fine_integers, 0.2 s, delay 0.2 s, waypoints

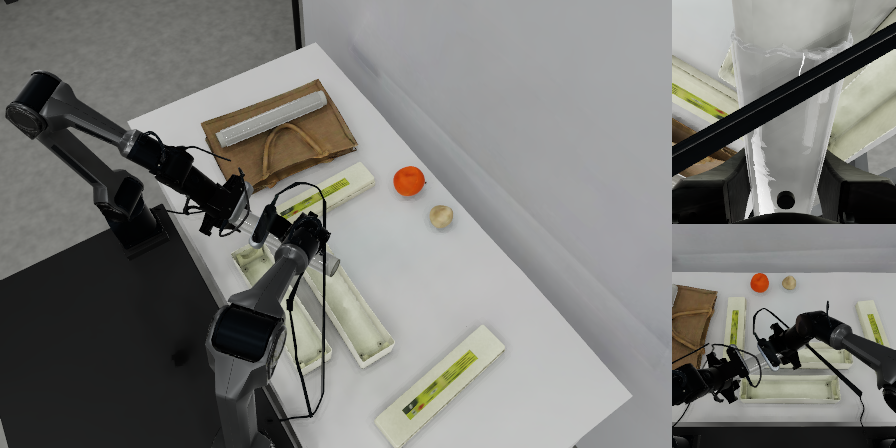R 274 30 179, 2 43 -90, -83 -49 -25, 43. L 206 154 180, 39 -20 -90, 83 49 26, 42. Camera 85 -472 1157, 26 44 -86, 86 -52 0
27440,2984,17886,-24061,12954,2690,4254,20570,15375,17958,13918,22984,493,4192

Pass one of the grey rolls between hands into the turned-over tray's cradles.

27647,3327,18086,-23938,12939,2679,0,20624,15469,17948,13854,22911,429,6960
